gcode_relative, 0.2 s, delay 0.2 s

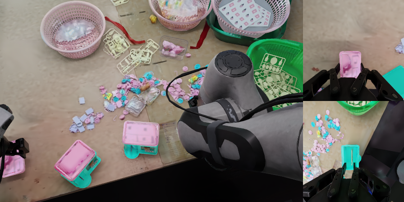R 330 -235 108, 1 0 -100, -92 -39 -1, 28. L 417 335 36, 1 1 -100, 0 -100 -1, 72. Camera 67 -2 955, 41 -12 -90, -27 -96 0

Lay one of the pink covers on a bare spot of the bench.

T2 G91 G1 X0.7 Y2.1 Z-3.3 A0.0 B0.0 C0.0 S31.7
